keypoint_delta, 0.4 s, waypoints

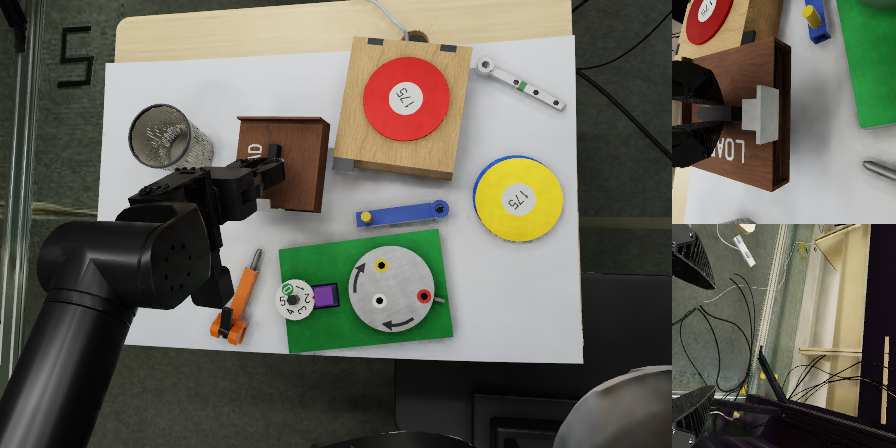R 560 670 323, -20 57 80, 97 0 24, 92. L -225 759 172, 21 87 45, -98 18 11, 14. Camera 865, -17 98 10, 99 17 0

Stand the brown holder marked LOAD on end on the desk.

L468476493555484503525479511
